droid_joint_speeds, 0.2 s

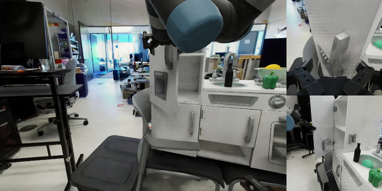R joints -165 -63 105 -182 -128 27, 675 161 158, 74 -45 -50, -51 -86 0, 85. Camera 204 405 133, 92 -30 -25, -31 -95 -2

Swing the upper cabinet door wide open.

[0.11, 0.07, -0.11, 0.11, -0.13, 0.12, 0.00]
